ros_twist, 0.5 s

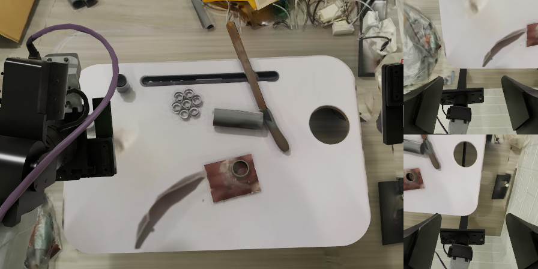R 278 -292 301, 47 1 -88, 2 -100 0, 87. L 277 187 272, 38 -3 -92, -5 -100 1, 81. Camera 119 23 930, 25 -3 -97, -10 -99 0

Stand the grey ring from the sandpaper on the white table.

right_twist: {linear: {x: 0.000, y: 0.000, z: 0.000}, angular: {x: 0.00, y: 0.00, z: 0.00}}
right_gripper: {position: 0.087}
left_twist: {linear: {x: 0.002, y: -0.107, z: -0.047}, angular: {x: 0.01, y: 0.13, z: -0.01}}
left_gripper: {position: 0.075}
